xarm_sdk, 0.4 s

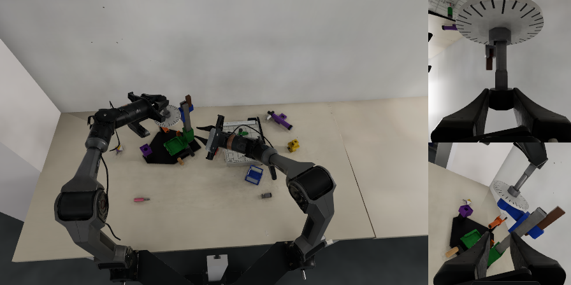R 401 28 207, 51 82 -26, 79 -32 53, 25. L 474 150 309, 67 -65 -37, 70 71 0, 30. Camera -130 5 992, 53 -3 -85, -6 -100 0
right.set_servo_cartesian([401.3, 27.7, 207.2, 116.0, -54.2, 126.7])
right.set_gripper_position(215)
left.set_servo_cartesian([474.4, 150.5, 309.3, 179.5, 68.4, 135.2])
left.set_gripper_position(255)

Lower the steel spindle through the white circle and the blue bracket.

right.set_servo_cartesian([401.2, 27.8, 207.2, 116.0, -54.3, 126.8])
right.set_gripper_position(209)
left.set_servo_cartesian([474.8, 150.6, 302.6, 180.8, 67.6, 136.3])
left.set_gripper_position(0)
